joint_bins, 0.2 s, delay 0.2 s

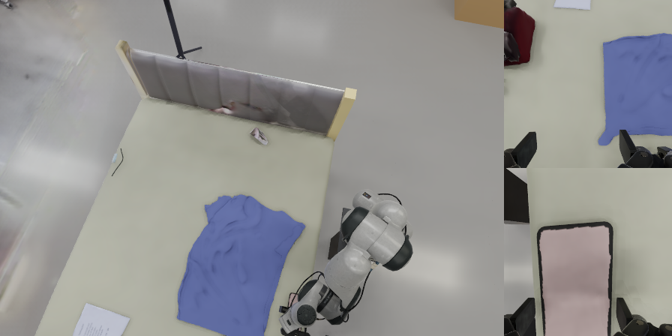R joints 58 22 3 -140 -4 161 -26, 224 119 7, 0 0 -100, 100 0 0, 89. L joints 7 -64 4 -163 -1 126 11, 346 351 385, 46 0 -89, -3 -100 -2, 89. Camera 417 149 1626, 9 -38 -92, -97 -24 0

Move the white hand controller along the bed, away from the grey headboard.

121 114 125 120 132 125 129 255 128 128 128 128 128 128 128 255
